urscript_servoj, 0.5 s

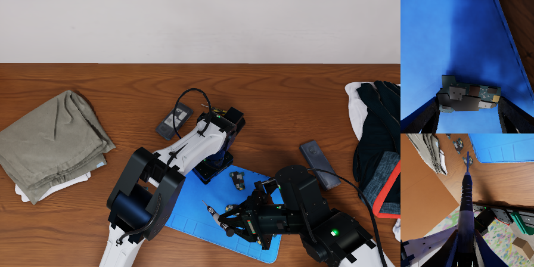R joints 31 57 38 -29 -44 87, 164 -16 189, 8 84 -53, -59 -39 -71, 15. L joints -35 129 98 -63 1 -76, 336 11 20, -5 4 -100, 65 -75 -7, 58. Camera 23 35 837, 48 1 -88, 1 -100 0
servoj([0.5339, 0.9889, 0.6681, -0.4986, -0.7609, 1.5216]) # right
rq_move(215) # right
servoj([-0.6113, 2.2587, 1.7123, -1.0934, 0.0089, -1.3290]) # left
rq_move(100) # left

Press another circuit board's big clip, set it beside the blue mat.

servoj([0.5418, 1.0629, 0.7145, -0.4709, -0.7557, 1.5281]) # right
rq_move(255) # right
servoj([-0.5788, 1.9688, 1.5135, -1.1392, 0.0086, -1.1005]) # left
rq_move(128) # left
